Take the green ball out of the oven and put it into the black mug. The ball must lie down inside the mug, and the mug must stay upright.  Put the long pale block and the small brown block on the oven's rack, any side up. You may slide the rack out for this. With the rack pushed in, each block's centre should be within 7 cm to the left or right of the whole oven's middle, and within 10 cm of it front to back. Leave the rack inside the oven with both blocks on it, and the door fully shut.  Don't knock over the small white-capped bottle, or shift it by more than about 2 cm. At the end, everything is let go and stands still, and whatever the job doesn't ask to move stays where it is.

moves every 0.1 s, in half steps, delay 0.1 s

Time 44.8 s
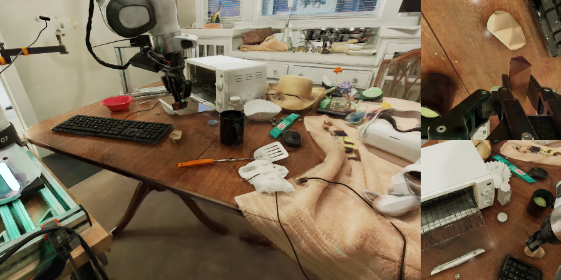C528 R475558427510599512432498573021e394418373

R515512580491498503490
R516510590491498503490
R515512573492498503490
R515512575492498503490
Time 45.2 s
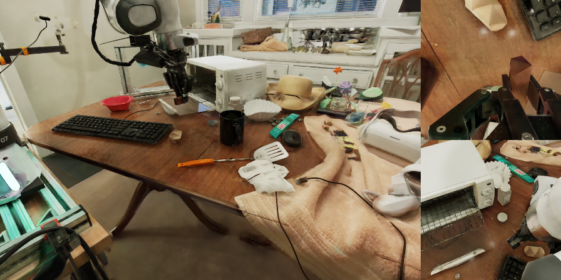C528 R475557440510599512430498571021e396420378

R517514579491498503490
R516512590491498503490
R515514575492498503490
R516514577492498503490
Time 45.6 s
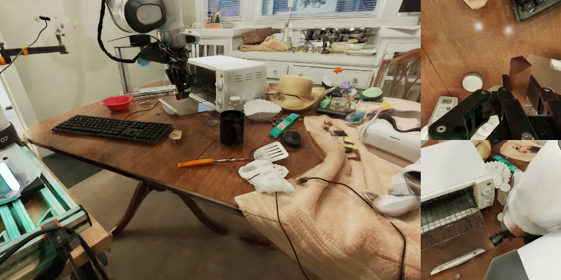C528 R475556452509599512428498569021e397422383

R515516581490498501490
R515514592491498503490
R513514576492498501490
R515516580492498501490
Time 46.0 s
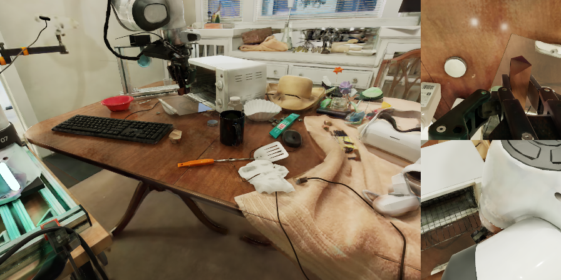C528 R475555463508599513426498567021e399425389

R515518581492498501490
R515516592490498501490
R515516575490498501490
R517518579490498501490
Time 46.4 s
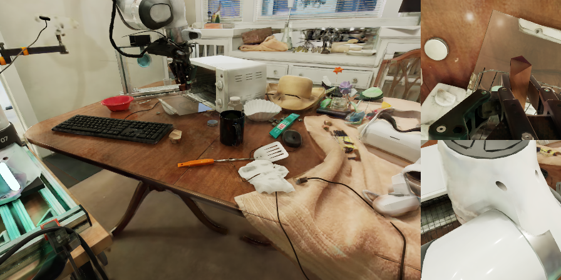C528 R474554475508599513424497566021e400428394

R518518583490498501490
R517518593491498499490
R515518575491498499490
R515522580491498499490
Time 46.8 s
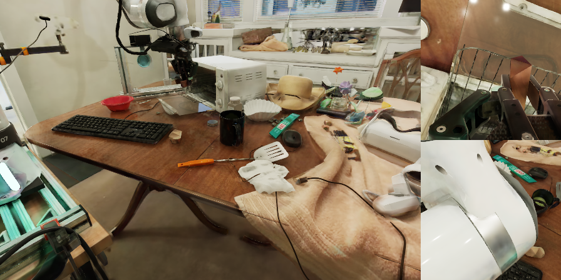C528 R475554487507599513423497564021e402432400

R513522582489498499490
R516520590489498499490
R517530581489498499490
R516540566491500499490
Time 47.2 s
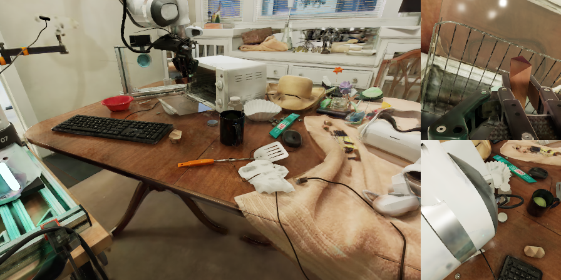C528 R474553498507599513421497561021e404436405

R518556545491500499490
R518564528491502499490
R517562518491502499490
R515558514491502499490
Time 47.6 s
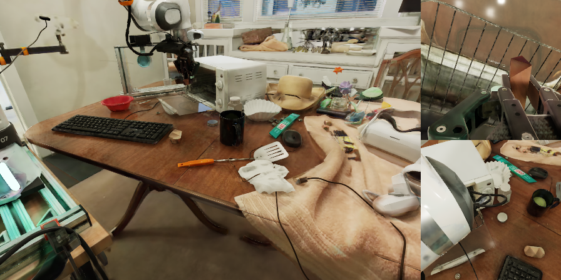C528 R475557503506599513420498561021e405441409

R515550512493502498490
R514546510495504498490
R514542510495504498490
R514542510
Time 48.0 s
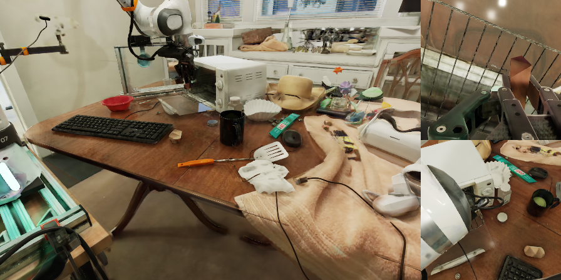C528 R475562503506599511420498561021e406444412

R514542510
R512540511
R512534511
R512530511
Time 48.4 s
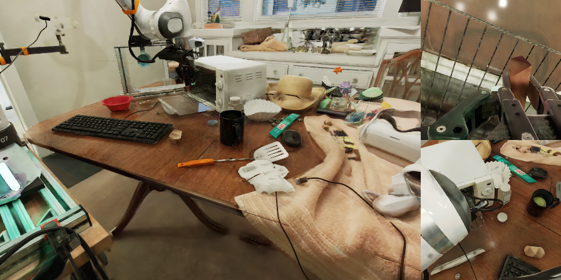C528 R475565503506599511420498561021e407445413

R512526511
R511524509
R511524509
R511524509
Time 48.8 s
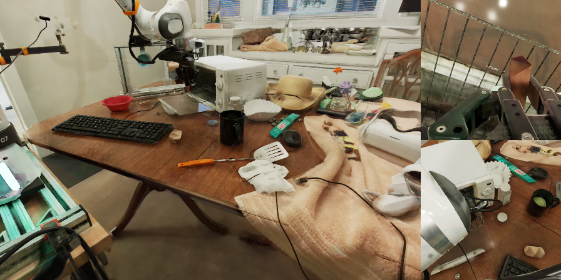C528 R475565504506599511421498561021e407446413

R511522507
R508516506
R508508504
R504500501
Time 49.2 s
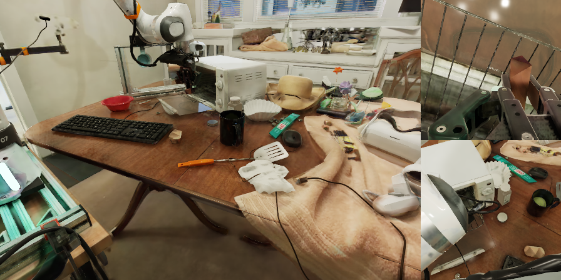C528 R476568505507599509421500562021e408448415

R502496499
R499496496
R499496496
R499496496
R499496496
R497496497
R497496497
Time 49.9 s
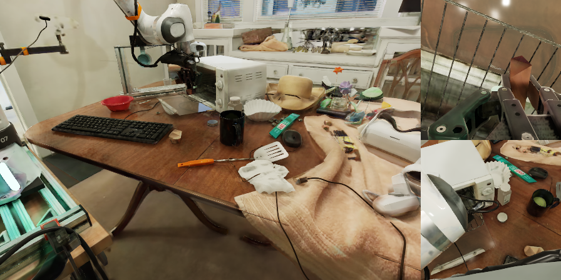C528 R477568505508599509422500562021e408449415

R497496497
R497496497
R497496497
R497496497
R497496497
R497496497
R498498494
R498500494
R496500495498498501522
R496502495498498501522
